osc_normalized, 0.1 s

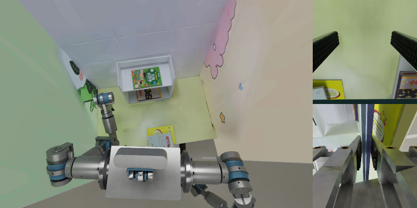R 116 -96 65, 79 57 -21, -22 -4 -97, 12. L 346 310 160, -1 0 -100, 99 17 -1, 81. Camera 55 -48 1349, 32 2 -95, 4 -100 -1

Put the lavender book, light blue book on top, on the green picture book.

[0.001, 0.002, 0.005, 0.000, 0.000, 0.000, 1.00, 0.000, 0.000, 0.000, 0.000, 0.000, 0.000, -0.72]
